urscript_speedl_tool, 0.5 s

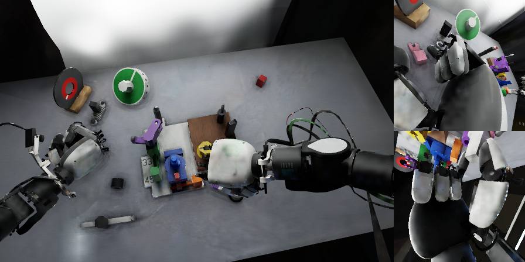R 71 578 134, -19 85 -49, 94 0 -35, 20, tips 43 96 68, 46 50 73, 27 74 4, 40 74 -9, 51 73 -27. L -333 611 281, -40 75 53, 87 12 49, 34, tips 35 -103 70, 35 -43 72, 12 -75 5, 24 -77 -10, 38 -77 -26. Camera 640, 0 90 43, 100 0 0

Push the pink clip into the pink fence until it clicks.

speedl(in_tool([0.000, -0.001, 0.000, 0.00, 0.00, 0.00]), a=5) # right
rq_move(255) # right
set_thumb([0.000, 0.000, 0.000]) # right
set_index([0.000, 0.000, 0.000]) # right
set_middle([0.000, 0.000, 0.000]) # right
set_ring([0.000, 0.000, 0.000]) # right
set_little([0.000, 0.000, 0.000]) # right
speedl(in_tool([-0.011, -0.001, 0.010, 0.00, 0.00, 0.00]), a=5) # left
rq_move(174) # left
set_thumb([0.000, 0.000, 0.000]) # left
set_index([0.000, 0.000, 0.000]) # left
set_middle([0.000, 0.000, 0.000]) # left
set_ring([0.000, 0.000, 0.000]) # left
set_little([0.000, 0.000, 0.000]) # left
